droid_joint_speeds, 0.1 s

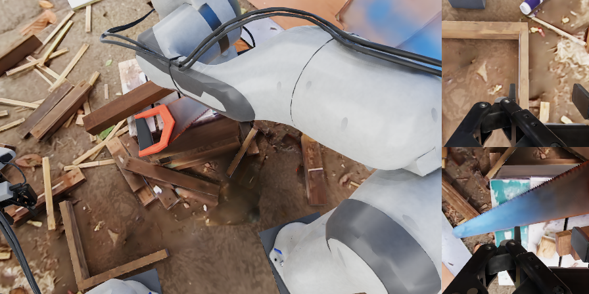R joints 21 -6 -3 -125 -7 117 23, 487 -117 509, 1 -9 -100, 5 99 -9, 59. L joints 21 18 5 -130 11 117 14, 329 477 287, -54 -3 -84, -6 100 0, 65. Camera 68 -37 1187, 30 -10 -95, -31 -95 0

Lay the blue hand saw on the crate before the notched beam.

[0.00, 0.00, 0.00, 0.00, 0.00, -0.01, 0.00, 0.32, 0.00, 0.00, 0.00, 0.00, 0.00, 0.00, 0.00, 0.25]
